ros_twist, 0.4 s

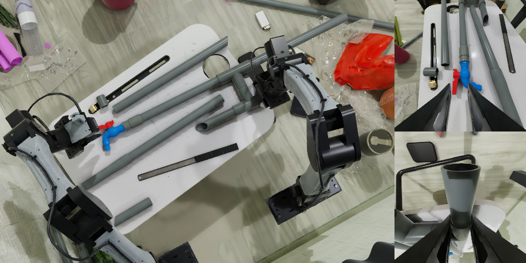R 304 -255 18, 0 26 -97, -100 3 1, 33. L 432 212 76, -1 -71 -70, -100 1 1, 32. Camera 151 42 1285, 12 -7 -99, -46 -89 0

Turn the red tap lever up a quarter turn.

right_twist: {linear: {x: 0.000, y: 0.000, z: 0.000}, angular: {x: 0.00, y: 0.00, z: 0.00}}
right_gripper: {position: 0.000}
left_twist: {linear: {x: 0.012, y: 0.027, z: -0.002}, angular: {x: 0.00, y: 0.00, z: 0.00}}
left_gripper: {position: 0.031}
